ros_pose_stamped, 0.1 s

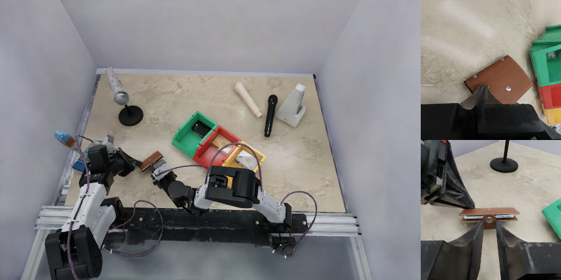R 191 179 71, 75 66 -1, 66 -75 5, 19. L 221 261 43, 71 -27 -65, 30 -72 62, 0. Camera -164 -41 950, 48 1 -88, 2 -100 1
right_pose: {position: {x: 0.1911, y: 0.1791, z: 0.0708}, orientation: {x: -0.658, y: -0.267, z: -0.666, w: 0.229}}
right_gripper: {position: 0.0194}
left_pose: {position: {x: 0.2205, y: 0.2607, z: 0.0427}, orientation: {x: 0.868, y: 0.269, z: 0.329, w: 0.256}}
left_gripper: {position: 0.0000}

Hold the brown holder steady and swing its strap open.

right_pose: {position: {x: 0.1936, y: 0.1776, z: 0.1020}, orientation: {x: -0.641, y: -0.241, z: -0.683, w: 0.254}}
right_gripper: {position: 0.0052}
left_pose: {position: {x: 0.2098, y: 0.2541, z: 0.0398}, orientation: {x: 0.874, y: 0.274, z: 0.300, w: 0.268}}
